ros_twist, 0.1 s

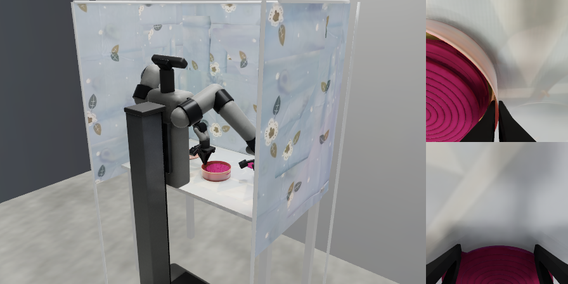R 420 -195 12, 0 -1 -100, 71 70 -1, 71. L 329 97 57, 1 -1 -100, 1 100 -1, 3. Camera -1073 -1116 852, 72 60 -34, 64 -77 0

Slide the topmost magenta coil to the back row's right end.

right_twist: {linear: {x: 0.008, y: -0.020, z: 0.000}, angular: {x: 0.00, y: 0.00, z: 0.00}}
right_gripper: {position: 0.072}
left_twist: {linear: {x: 0.000, y: 0.000, z: 0.000}, angular: {x: 0.00, y: 0.00, z: 0.00}}
left_gripper: {position: 0.000}
